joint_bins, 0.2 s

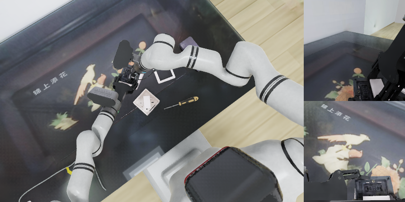R joints 65 110 -107 -52 -136 -69 182, 476 -33 78, 31 22 -93, 58 -81 0, 57. L joints -40 -100 142 56 21 14 -76, 466 -5 77, 51 -70 -50, -81 -59 0, 65. Camera 209 52 841, 15 -11 -98, -58 -81 0

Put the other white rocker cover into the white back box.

127 128 128 125 127 127 129 61 129 125 126 123 129 131 131 255
